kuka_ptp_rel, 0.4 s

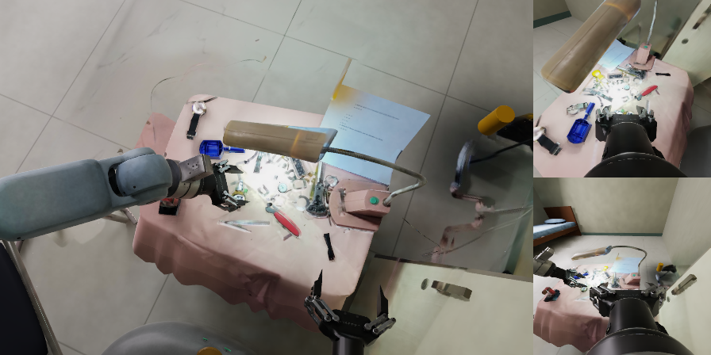R joints -78 37 16 138 62 -29 43, 427 -200 234, 82 14 -55, 15 -99 -2, 104. L joints 2 -48 54 -84 -56 34 9, 547 69 48, 34 -46 -82, -81 -58 -1, 74. Camera 357 -67 949, 25 10 -96, 38 -93 0

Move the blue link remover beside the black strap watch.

L: PTP_REL {A1 -10.37, A2 0.89, A3 9.58, A4 2.35, A5 1.62, A6 3.98, A7 9.06}
L: GRIP(74.3)
